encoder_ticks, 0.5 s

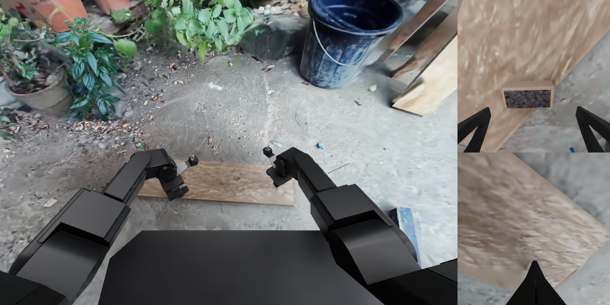R joints -21 4 16 -43 1 20 61, 515 -162 46, 0 0 -100, 52 -86 0, 0. L joints 18 -17 -24 58 3 -45 -61, 486 221 83, 0 0 -100, -85 -52 0, 99. Torso joints 320. Base. Camera 218 27 774, 50 0 -87, 0 -100 0
1805,2089,2225,1559,2055,2273,2747,0,2253,1852,1780,2704,2083,1540,1353,99,320,0,0,2048

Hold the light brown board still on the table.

1799,2084,2228,1567,2053,2273,2747,0,2257,1849,1778,2704,2083,1540,1353,99,320,0,0,2048
